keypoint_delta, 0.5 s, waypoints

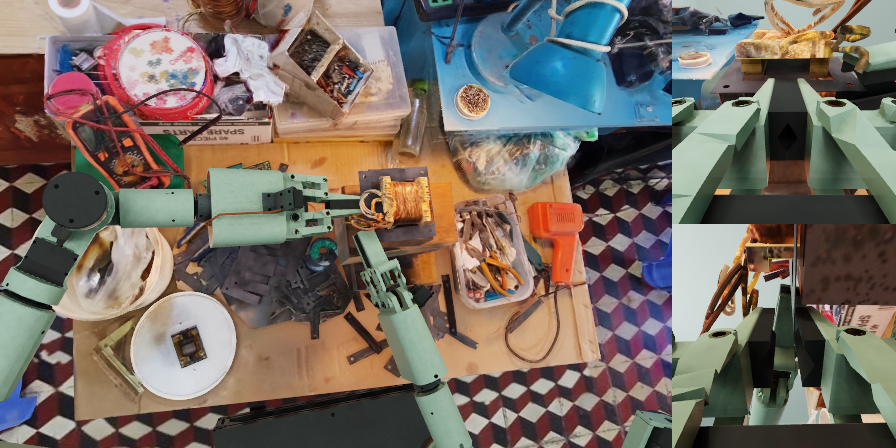R 140 640 89, -40 0 92, -1 100 0, 12. L 121 645 140, 97 21 9, 9 -1 -100, 0. Camera 907, 15 97 17, 99 -15 0

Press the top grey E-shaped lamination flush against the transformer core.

R500501499502498502502507501 L518499502500502500500502500
